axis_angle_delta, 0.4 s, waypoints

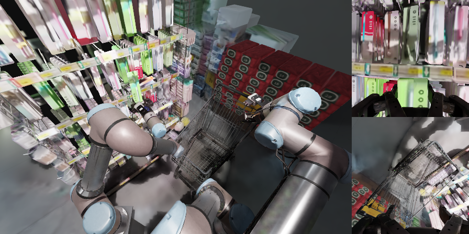R 373 -364 1042, 47 1 -88, 1 100 1, 87. L 644 241 929, 84 55 3, -55 84 1, 60. Camera -74 3 1575, 66 -2 -75, 0 -100 3

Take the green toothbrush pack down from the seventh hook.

left position: -8.0 0.6 -18.8; rotation: -0.52 0.76 -0.38 11.0; gripper: 2.0
